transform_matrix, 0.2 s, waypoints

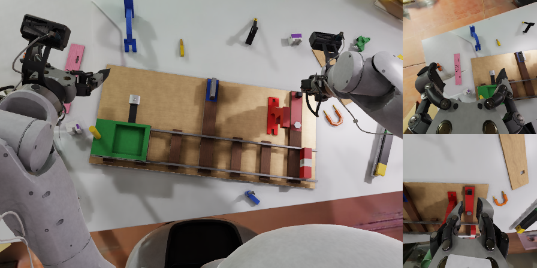R 460 -207 100, 26 -3 -97, -9 -100 0, 31. L 458 354 228, 79 -19 -58, -25 -97 -2, 121. Camera 155 195 868, 23 -14 -96, -3 -99 14
right matrix: 0.962 -0.089 0.259 0.460 -0.085 -0.996 -0.026 -0.207 0.260 0.003 -0.966 0.100; gripper: 0.031
left matrix: 0.561 -0.252 0.788 0.458 -0.163 -0.967 -0.193 0.354 0.811 -0.020 -0.584 0.228; gripper: 0.121

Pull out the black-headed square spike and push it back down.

right matrix: 0.958 -0.125 0.257 0.464 -0.120 -0.992 -0.035 -0.205 0.259 0.003 -0.966 0.085; gripper: 0.030
